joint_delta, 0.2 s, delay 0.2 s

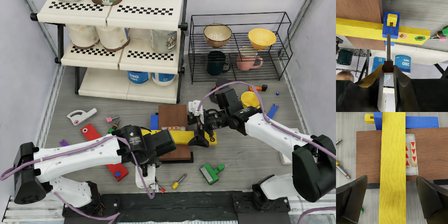R joints 27 78 46 -19 -48 -42, 230 -59 130, 4 87 -50, 100 -5 0, 80. L joints -72 75 65 -67 -21 109, 172 86 179, 39 -8 -92, -3 100 -10, 14. Camera -193 21 953, 53 0 -85, -2 -100 -1

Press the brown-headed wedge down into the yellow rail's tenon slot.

R525529492555522531486 L500500500502500500486
